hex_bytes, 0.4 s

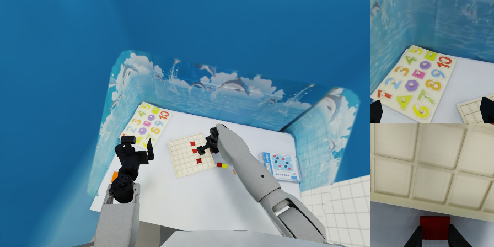R 153 896 345, 1 100 -2, -46 2 89, 23. L -194 619 273, -1 39 92, 100 1 1, 89. Base. Head 0 60. Camera 913, -1 87 50, 100 1 0

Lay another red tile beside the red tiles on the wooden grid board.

8198147B08137FC84AC61800800800800800800029800800800800800
